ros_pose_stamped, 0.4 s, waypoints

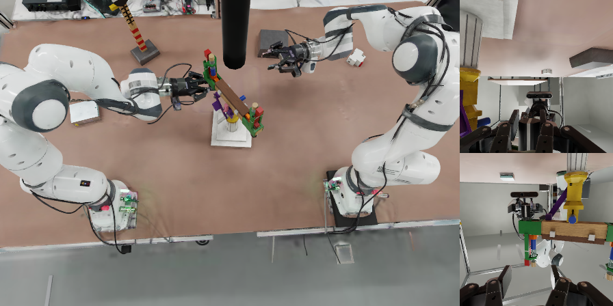R 460 -172 294, -30 94 15, -95 -30 -3, 54. L 417 57 215, 18 -95 -26, 98 18 -1, 28. Camera -177 11 1164, 29 -1 -96, -6 -100 0
right_pose: {position: {x: 0.4596, y: -0.1721, z: 0.2938}, orientation: {x: -0.531, y: 0.377, z: 0.607, w: 0.455}}
right_gripper: {position: 0.0537}
left_pose: {position: {x: 0.4165, y: 0.0570, z: 0.2146}, orientation: {x: 0.505, y: 0.611, z: -0.392, w: 0.467}}
left_gripper: {position: 0.0278}

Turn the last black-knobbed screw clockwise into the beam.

right_pose: {position: {x: 0.4595, y: -0.1722, z: 0.2938}, orientation: {x: -0.531, y: 0.377, z: 0.607, w: 0.455}}
right_gripper: {position: 0.0542}
left_pose: {position: {x: 0.4149, y: 0.0554, z: 0.2178}, orientation: {x: 0.420, y: 0.674, z: -0.322, w: 0.515}}
left_gripper: {position: 0.0000}
